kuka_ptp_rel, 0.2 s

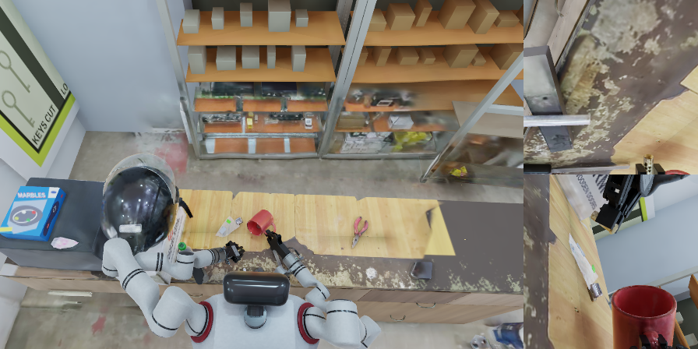R joints -3 109 -133 -81 -167 22 115, 393 -39 83, 79 61 -10, 28 -20 94, 10. L joints 138 63 -27 128 154 39 -44, 312 72 90, 41 -51 -75, 85 51 12, 11. Camera -138 -9 1342, 55 0 -83, 2 -100 1

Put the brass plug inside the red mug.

R: GRIP(0.0)
L: PTP_REL {A1 2.58, A2 2.22, A3 -1.66, A4 -0.34, A5 2.95, A6 1.24, A7 -1.78}
L: GRIP(0.0)
